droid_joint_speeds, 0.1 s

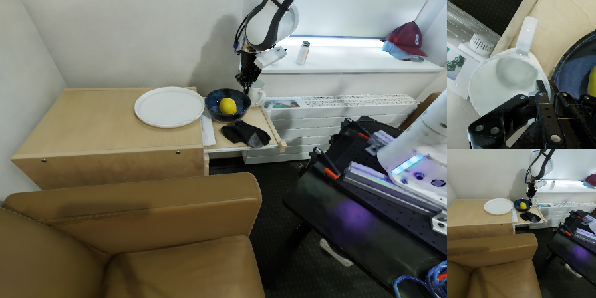R joints 12 33 -9 -121 -1 154 5, 569 21 82, -1 -7 -100, 3 100 -7, 6. Camera 109 626 509, 47 -50 -73, -68 -73 6

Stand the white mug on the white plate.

[0.01, -0.07, -0.01, -0.02, -0.01, -0.04, 0.00, 1.00]
